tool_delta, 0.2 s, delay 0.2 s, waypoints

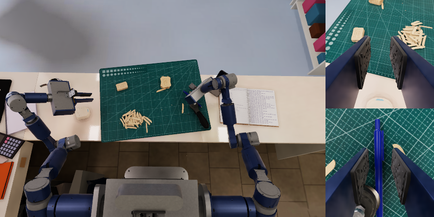R 176 1099 482, -22 95 24, 72 0 69, 25. L -344 958 404, 74 61 27, 35 0 -94, 22. Camera 1127, 1 94 34, 100 -2 0

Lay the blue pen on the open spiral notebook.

R503498500500503499500 L496500498500498499498
